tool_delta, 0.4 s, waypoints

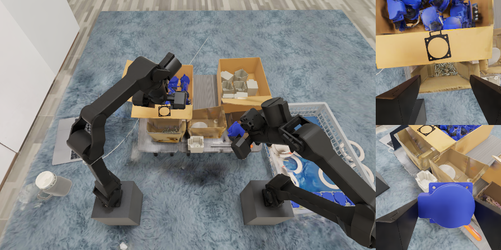R 168 607 367, -54 70 47, 66 0 75, 59. L -100 614 488, 2 96 27, 100 0 -10, 62. Camera 822, 0 84 55, 100 0 0

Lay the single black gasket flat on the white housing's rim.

R500500500500500500489 L525494512505494488499
